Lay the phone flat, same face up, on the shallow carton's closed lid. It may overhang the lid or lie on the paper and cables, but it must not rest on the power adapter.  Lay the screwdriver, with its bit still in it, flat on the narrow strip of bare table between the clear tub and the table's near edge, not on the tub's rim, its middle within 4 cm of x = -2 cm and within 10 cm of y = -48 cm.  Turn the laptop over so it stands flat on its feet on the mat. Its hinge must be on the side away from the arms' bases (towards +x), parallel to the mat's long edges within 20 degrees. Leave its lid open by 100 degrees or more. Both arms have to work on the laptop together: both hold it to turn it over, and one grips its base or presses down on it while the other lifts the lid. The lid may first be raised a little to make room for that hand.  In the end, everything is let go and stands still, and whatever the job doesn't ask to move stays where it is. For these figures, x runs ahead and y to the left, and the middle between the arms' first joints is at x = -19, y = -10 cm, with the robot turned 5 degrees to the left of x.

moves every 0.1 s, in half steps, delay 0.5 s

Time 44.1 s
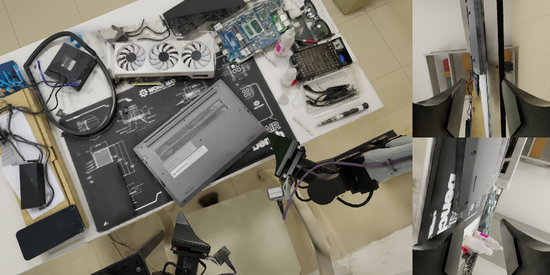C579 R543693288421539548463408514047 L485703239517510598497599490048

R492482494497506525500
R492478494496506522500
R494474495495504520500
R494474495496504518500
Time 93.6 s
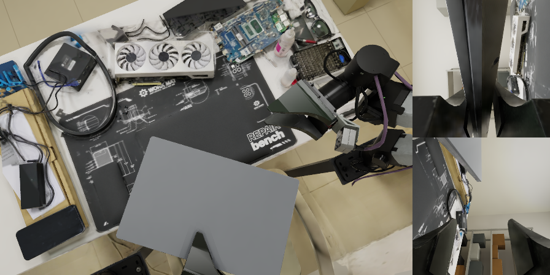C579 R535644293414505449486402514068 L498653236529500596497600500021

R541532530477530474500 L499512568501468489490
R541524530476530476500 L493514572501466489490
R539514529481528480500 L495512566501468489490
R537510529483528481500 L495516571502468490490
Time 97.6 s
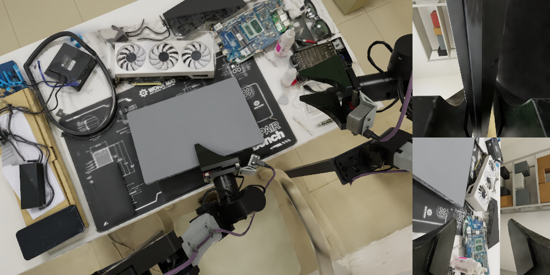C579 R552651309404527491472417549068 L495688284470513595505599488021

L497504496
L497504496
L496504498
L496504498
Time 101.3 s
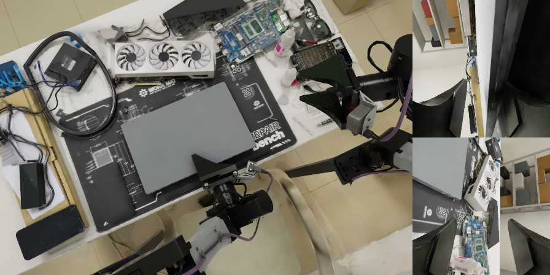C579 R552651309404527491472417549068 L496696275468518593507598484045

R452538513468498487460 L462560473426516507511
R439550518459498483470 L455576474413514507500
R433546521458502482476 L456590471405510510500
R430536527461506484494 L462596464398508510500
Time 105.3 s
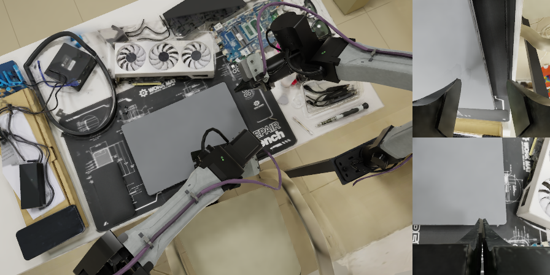C579 R519680319417548472461485591000 L497697266495599509525510404061

hold
L494508513500500500500
L487512523
L485516528498498499500
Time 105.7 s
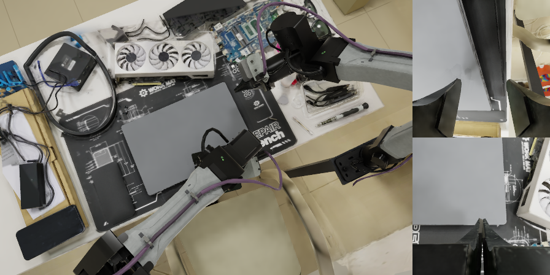C579 R519680319417548472461485591000 L497697265497600508525508403061

L487520527
L492520527
L498518523
L502514519
L501516516
L499520513
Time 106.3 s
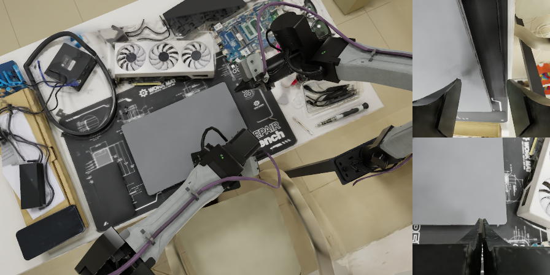C579 R519681318417548472460485591000 L496699266495600505525506403061

L499524513
L499524513
L497524512
L497524512
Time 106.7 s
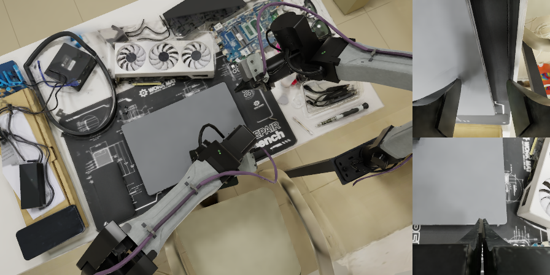C579 R519681318417548472460485591000 L496700267496600506525506403061

L497524512
L497524512
L497524512
L497524512
L497524512
L497524512
L497524512
L497524512
L497524512
L497524512
R477508498 L496508514509502500500
R453516496500498500500 L496492514516502503500
R427522496 L494492517521502503500
R407512505505500504500 L492492521524500505500
R400502515507502508500 L493492523527498504500
R397498518508506511500 L492490527523498502500
R397500518508508511500 L491488529518496500500
R398502514508508511500 L490488531514496498500
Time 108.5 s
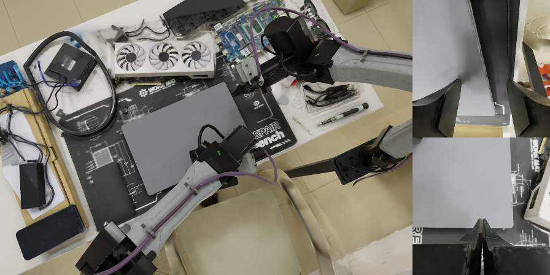C579 R516686315420551467457491590000 L496701267496600508525508403061

R426494516506508510500 L494488528514496498500
R432496519506510511500 L493488530513496500500
R438498519506510511500 L490488531512496499500
R432502519507508512500 L489488532512496499500
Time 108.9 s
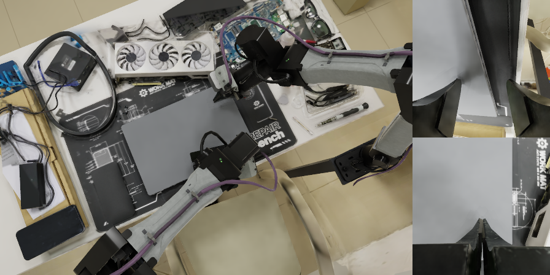C579 R502690314421552466455491589000 L495701268493599513523514404061

R438502515506508511500 L489486532512496499500
R453500515506508511500 L490486535512498499500
R465500519506508511500 L493486534512498499500
R474506519506506510500 L493486534512500499500
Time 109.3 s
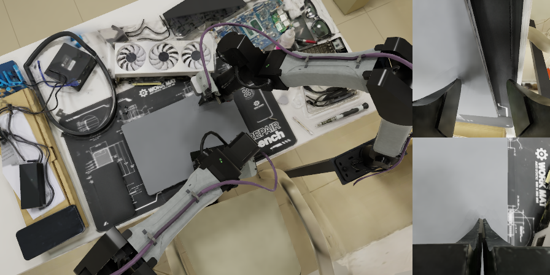C579 R493694314421552467457490590000 L495701268494599514523515404061

R479508517505506509500 L495486535512500499500
R482514514504506506500 L495486535512500499500
R487520514503506504500 L496486536512500499500
R490526511504504502500 L496486538512500499500
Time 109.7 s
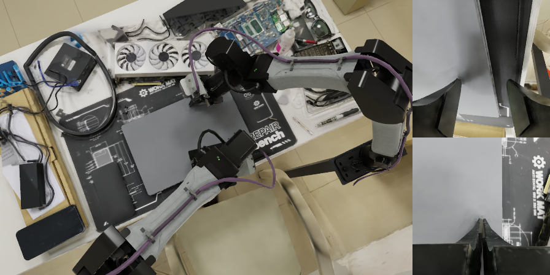C579 R487696314420551468457489590000 L494701269493599514524515404061

R493530510 L497486539512500499500
R496530509 L498486537512500499500
R498530508501506498500 L502486534512500499500
R500530509502506496500 L503486532512500499500
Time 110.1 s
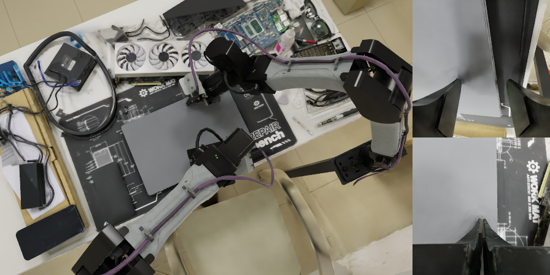C579 R485696314418548469458487590000 L493701270493599514524515404061

R501530507500506496500 L503486532512500499500
R503530508500506496500 L503486532512500499500
R503530508500506496500 L502490529512500499500
R504530506501504494500 L499494522509500500500
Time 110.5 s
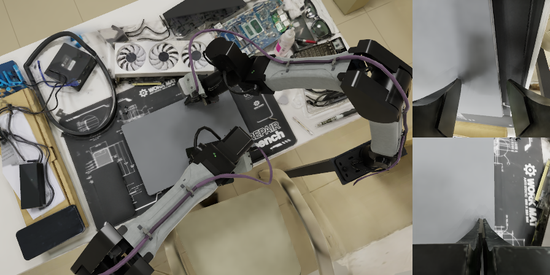C579 R484696315417547469458485590000 L493701270493599514524515404061

R507528503499504493500 L498494519509500500500
R510528502500504491500 L498494519506500501500
R510528502498504490500 L499494517506500501500
R511528501498504490500 L499494517506500501500
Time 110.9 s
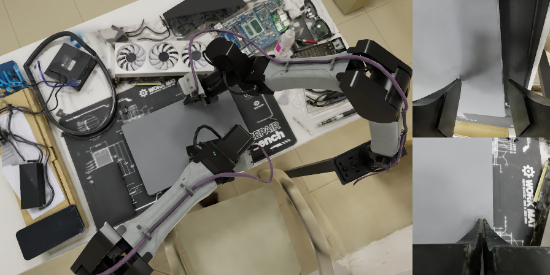C579 R484696315416546470459484590000 L493700272494599515524516404061

R511528501498504490500 L499494517507500499500
R513528501498504490500 L499494515507500499500
R513528500498502490500 L499494515507500499500
R513528500498502490500 L498494514507500499500
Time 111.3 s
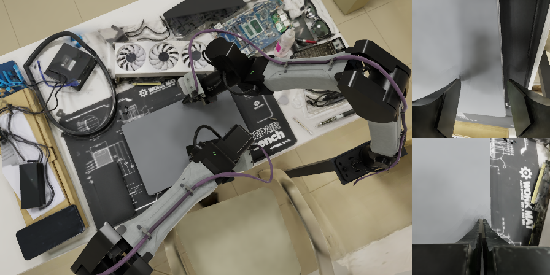C579 R483696315416545470459483590000 L493700272494599515524516404062

R513528500498502490500 L498494514507500499500
R512526499498502490500 L498494514506500501500
R512526499498502490500 L499496513506500501500
R513526500498502490500 L499494513506500501500
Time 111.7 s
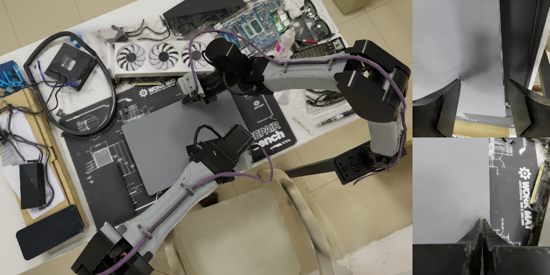C579 R483696316416545470459483590000 L493700272494599515524516404062

R514524498498502490500 L499494513506500501500
R514524498496502489500 L499494513506500501500
R514526498496502489500 L499494513506500501500
R514526498496502489500 L499496513506500501500
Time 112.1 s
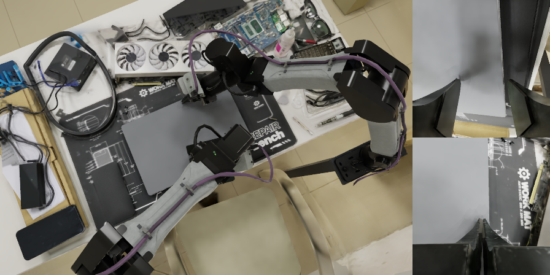C579 R483696316415544471460482590000 L493700272494599515524516404063

R514526498496502489500 L494496522506500501500
R514524498496502489500 L491496529506500501500
R515526496496502489500 L490496531506500501500
R515526496496502489500 L488494534506500501500
R515526496496502489500 L488486534508500502500
R515526496496500489500 L489480537510500502500
R515526496496500489500 L489468537512502503500
R516524494496500489500 L489458537514502504500
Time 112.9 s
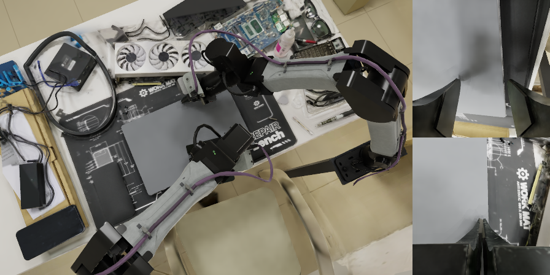C579 R482696316415544471460482590000 L493700272495599514524515404063

R516526494496500489500 L487448538514502504500
R516526494496500489500 L488440541514502502500
R518526495494500489500 L488436541516502503500
R518526495494500489500 L487434542516502503500
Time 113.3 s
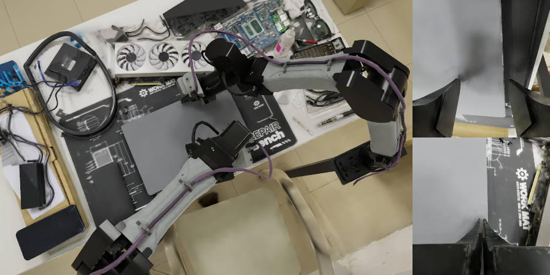C579 R482696316415544472460481590000 L493700272495599512525512404063

R518526495494500489500 L486434544519502502500
R519528493494500489500 L486434544519502502500
R519528493495500487500 L485436546519502502500
R519528493495500487500 L485434546519502502500
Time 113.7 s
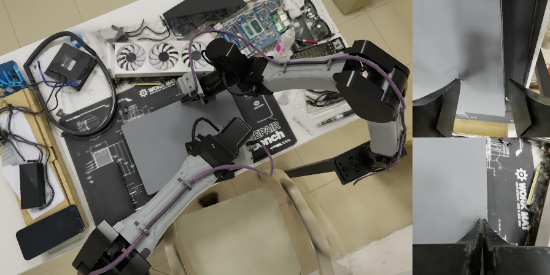C579 R482696316415544472460481590000 L493696273495599510525511404063

R523498493495500487500 L485440546519502502500
R527470495495500487500 L486450544519502502500
R529466494493500486500 L487462542519502502500
R533444496494500489500 L488468541519500502500
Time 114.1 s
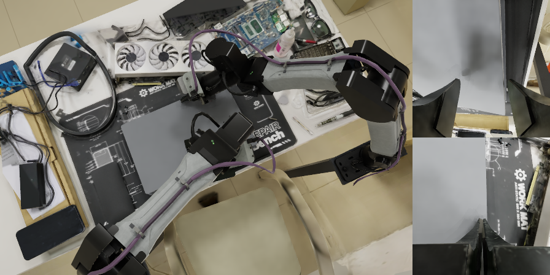C579 R482696316414544472461481590000 L493691273494599509525510404063

R531424495494498493500 L488472541519500502500
R528410493495496496500 L488474539519500502500
R517408492497494501500 L488476539519500502500
R507410494498494508500 L488476539519500502500
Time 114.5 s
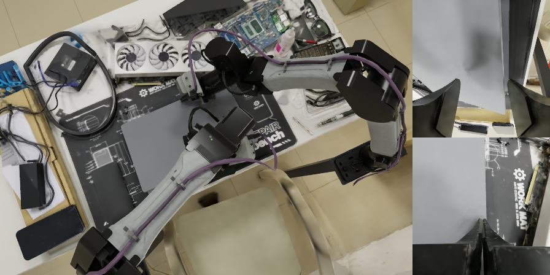C579 R482696317415546473461482590000 L492686275494599510525511404063

R500412500500494513500 L488476539519500502500
R496412500503494517500 L494478528517500501500
R495412502503494517500 L498478519517500501500
R495412502503494517500 L500478513517500501500
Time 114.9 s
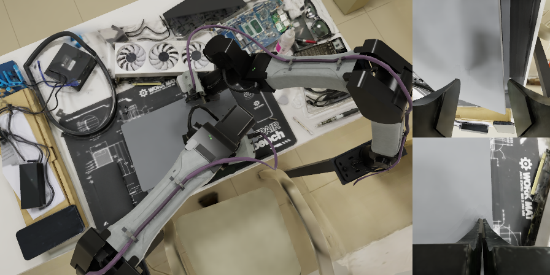C579 R486695316420553472461488591000 L492685275494599510524511404063

R495412502503494517500 L503478508517500501500
R490414502504494520500 L505478504517500501500
R483418503505494522500 L507480499517500501500
R476424504507494523500 L508480493516498499500
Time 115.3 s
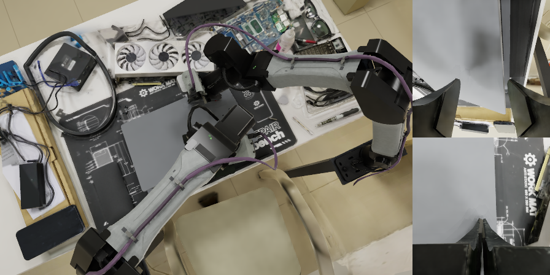C579 R487695315421554472461490591000 L492685275494599510524511404063

R478442505507496519500 L510480487514498498500
R482466505505498513500 L510482489512496497500
R489488504505498509500 L510482489511496496500
R491496505504500506500 L508484488509496495500
